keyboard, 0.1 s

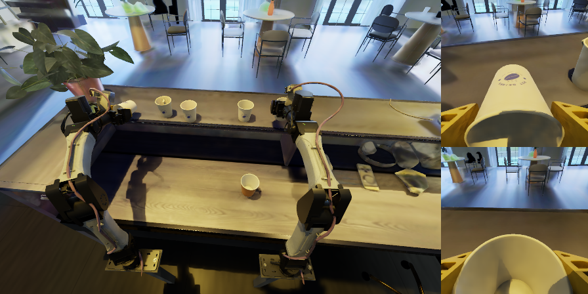R 280 457 661, 2 24 97, 100 0 -2, 68. L -437 488 653, 29 28 91, 95 -3 -30, 68. Camera 857, 0 75 66, 100 -1 0

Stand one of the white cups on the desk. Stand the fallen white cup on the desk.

R> x5 L> d18 f7 s17 k3 e1 j2 x5
